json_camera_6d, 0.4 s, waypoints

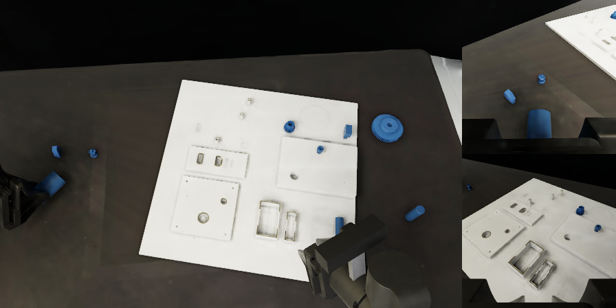R 133 160 657, -43 -47 77, 87 -44 22, 33. L -359 72 740, 54 -39 75, 79 56 -27, 29. Camera 735, 1 -42 -91
{"right": {"position": [0.133, 0.160, 0.657], "rotation": [-0.235, -0.769, -0.594, 0.872, -0.437, 0.221], "gripper": 0.033}, "left": {"position": [-0.359, 0.072, 0.740], "rotation": [0.308, -0.734, -0.606, 0.785, 0.555, -0.273], "gripper": 0.029}}

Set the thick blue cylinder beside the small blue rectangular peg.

{"right": {"position": [0.168, 0.169, 0.666], "rotation": [-0.061, -0.818, -0.572, 0.990, -0.124, 0.073], "gripper": 0.034}, "left": {"position": [-0.371, 0.069, 0.744], "rotation": [0.316, -0.728, -0.609, 0.798, 0.551, -0.245], "gripper": 0.022}}
